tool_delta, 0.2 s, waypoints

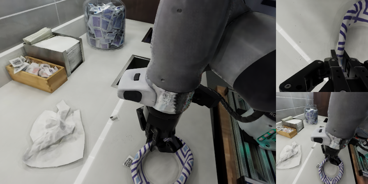R 72 355 201, 1 100 0, 58 -1 -81, 14. Camera 400, 7 67 74, 99 -10 0

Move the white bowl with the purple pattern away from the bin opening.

R496498503501499500486
